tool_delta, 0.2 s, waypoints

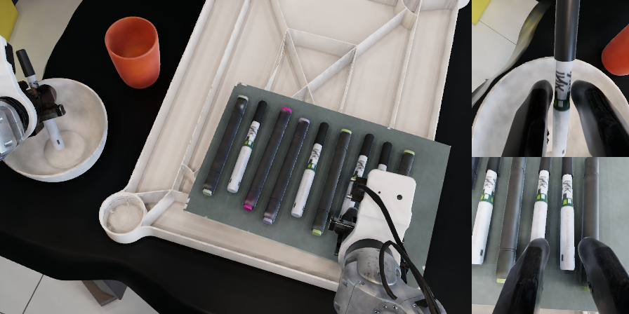R 156 650 225, 20 72 66, 95 1 -30, 22. L -254 642 390, 2 72 70, 96 -21 18, 13. Camera 733, 0 90 43, 100 0 0

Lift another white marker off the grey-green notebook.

R491505511499500500500 L489496512500499501487
